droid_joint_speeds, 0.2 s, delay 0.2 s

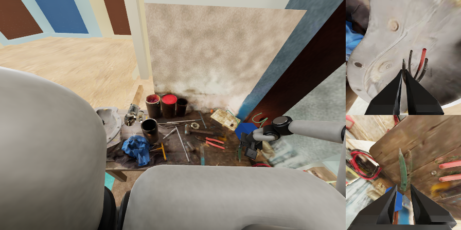R joints -48 74 -75 -91 -52 -34 -34, 353 -374 40, 0 0 -100, 50 86 0, 31. L joints -60 74 -77 -79 -81 -52 -6, 368 454 114, 4 2 -100, -19 98 1, 8. Torso joints 560. Base. Camera 65 62 614, 69 -1 -73, 1 -100 3

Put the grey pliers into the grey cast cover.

[0.00, 0.00, 0.00, 0.00, 0.00, 0.00, 0.00, 0.65, 0.06, -0.05, 0.03, 0.07, -0.04, 0.04, 0.03, 1.00, 0.000, 0.000, 0.000, 0.00]
